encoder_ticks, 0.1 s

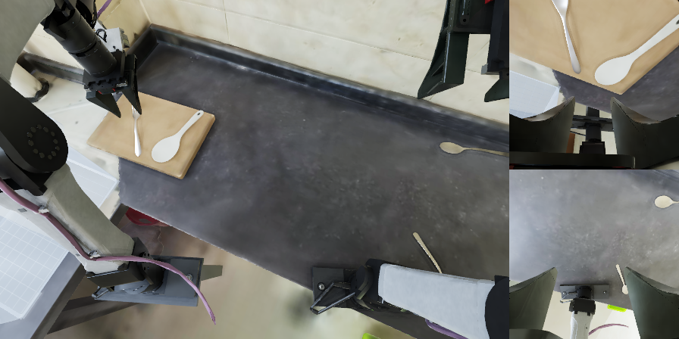R joints -12 85 110 -88 -5 -9, 270 -274 299, 45 0 -89, -2 -100 -1, 87. L joints 13 116 109 -82 1 1, 348 305 136, 4 -2 -100, 20 -98 2, 45. Camera 35 -19 548, 39 6 -92, 6 -100 -4
1917,3020,3302,1044,1991,1948,87,2194,3362,3287,1119,2065,2060,45

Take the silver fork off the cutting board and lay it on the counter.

1917,3020,3302,1044,1991,1948,87,2217,3415,3316,1139,2055,2057,45
